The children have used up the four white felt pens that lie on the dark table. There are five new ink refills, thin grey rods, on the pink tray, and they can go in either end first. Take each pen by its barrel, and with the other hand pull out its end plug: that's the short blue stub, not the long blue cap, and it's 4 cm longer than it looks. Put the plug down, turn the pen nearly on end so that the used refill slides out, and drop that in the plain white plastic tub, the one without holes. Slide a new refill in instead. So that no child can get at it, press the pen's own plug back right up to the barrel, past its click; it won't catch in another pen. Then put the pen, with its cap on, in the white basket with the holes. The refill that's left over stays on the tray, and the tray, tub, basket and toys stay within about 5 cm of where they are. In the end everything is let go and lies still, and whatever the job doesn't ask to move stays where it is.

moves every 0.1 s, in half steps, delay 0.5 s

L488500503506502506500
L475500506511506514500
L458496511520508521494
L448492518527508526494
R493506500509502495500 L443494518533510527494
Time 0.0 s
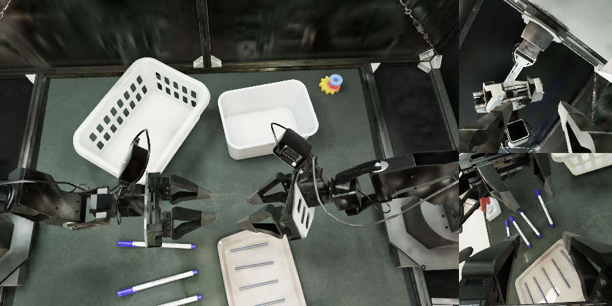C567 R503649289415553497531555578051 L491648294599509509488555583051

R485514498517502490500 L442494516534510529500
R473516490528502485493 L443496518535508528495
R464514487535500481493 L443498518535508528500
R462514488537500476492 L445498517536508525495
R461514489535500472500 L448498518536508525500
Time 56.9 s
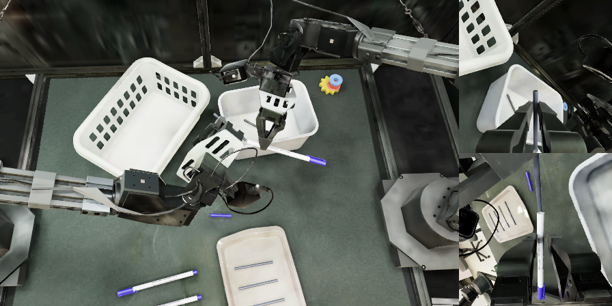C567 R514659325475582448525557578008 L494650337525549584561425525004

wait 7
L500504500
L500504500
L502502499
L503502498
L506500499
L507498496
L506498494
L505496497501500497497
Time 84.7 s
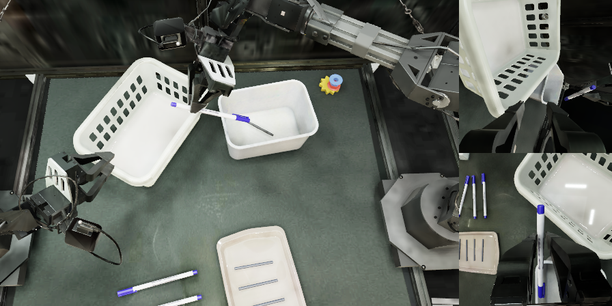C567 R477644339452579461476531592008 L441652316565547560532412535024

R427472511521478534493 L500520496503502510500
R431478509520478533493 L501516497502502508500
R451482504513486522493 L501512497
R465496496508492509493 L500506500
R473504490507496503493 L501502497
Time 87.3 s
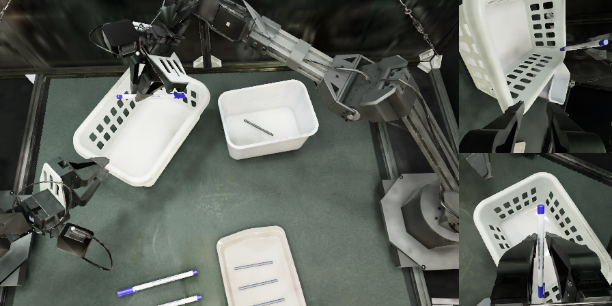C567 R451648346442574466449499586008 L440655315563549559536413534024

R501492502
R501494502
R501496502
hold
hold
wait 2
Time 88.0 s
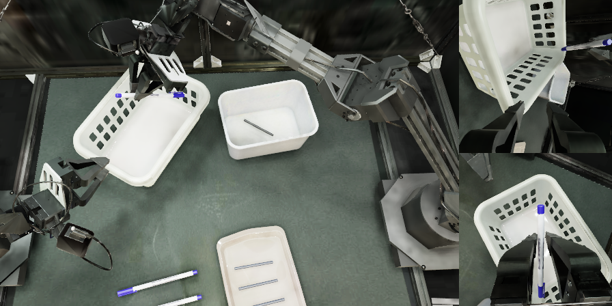C567 R451646346441573467449498586008 L440655315563549559536413534024

R498522501504500495493
R496548500506500491493
R490574495508500486493
R487598487508500481493
R488596484504498484493
R489602486504498484493
R491606489506500482493
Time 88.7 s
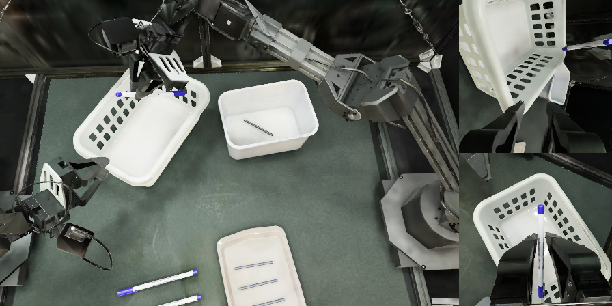C567 R452647347441575469450496586008 L440655315563549559536413534024

R494598490504500484493
R494594487504498484493
R494588487502498485493
R497580488502498485493
R498570489502498487493
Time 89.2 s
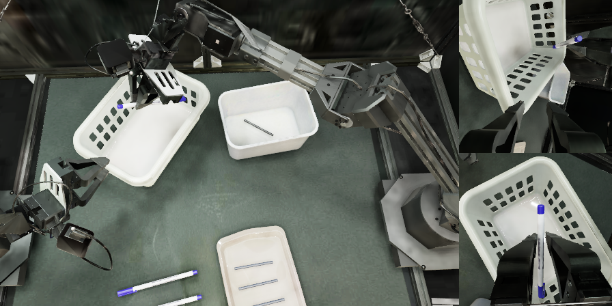C567 R450659347447581475450495586008 L440655315563549559536413534024

R498566489500498488493
R499564487500498488493
R500554488499498491493
R499552487499498491493
R500552488499498491493
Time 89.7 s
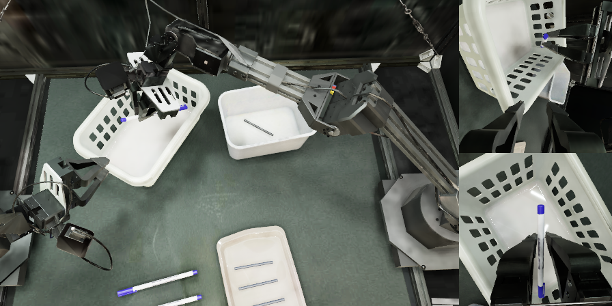C567 R449669346453586478449495586008 L440655315563549559536413534024

R500556488499498491493
R500554488499498491493
R500552488499500491493
R500546488500498493493
R502542487499498494493
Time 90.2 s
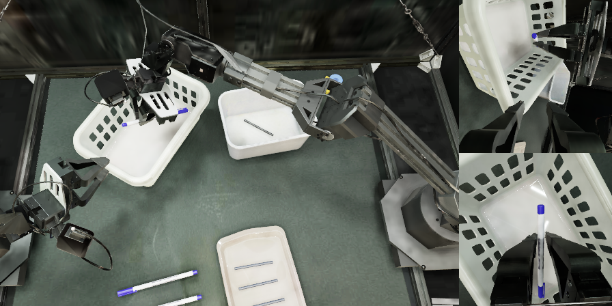C567 R448673346456587479449495586008 L440655315563549559536413534024

R503540489499498494493
R503538489499498494493
R504540488498498492514
R504538488499498494511
R503532489499498494508
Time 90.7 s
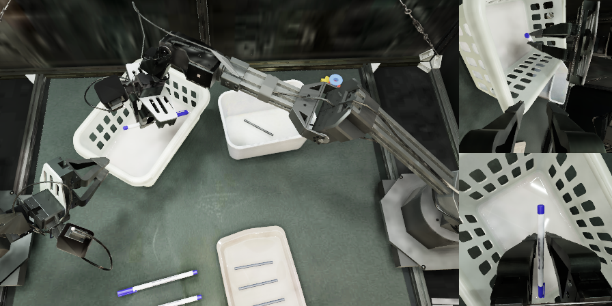C567 R448675346457588480450495586008 L440655315563550559536413534024

R501520495
R502512499
hold
R499496503
hold
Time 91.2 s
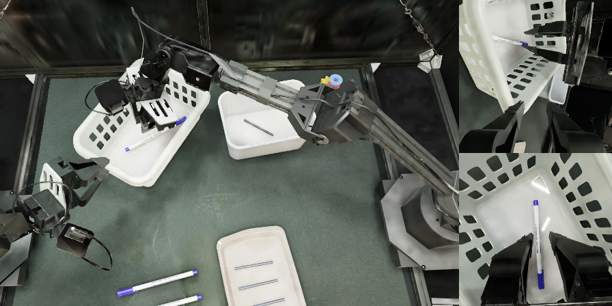C567 R448679345458589479449496586018 L440655315563549559536413534024

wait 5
R505482504
R509464506
R512442509
R514428512
R516416516
R516406518501502506500
R518406517501502506500
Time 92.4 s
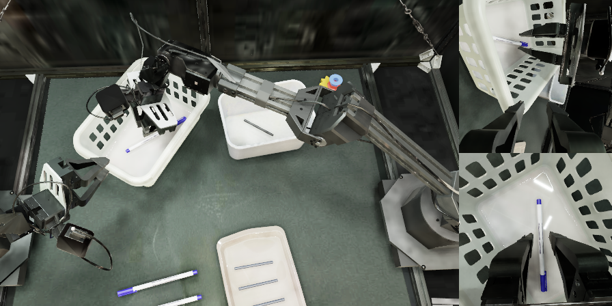C567 R449680344461589478448498586018 L440655315563549559536413534024

R521408511501502506500
R525412499510488505500
R531420489518472506500
R536440474521462504500
R536452459520460502500
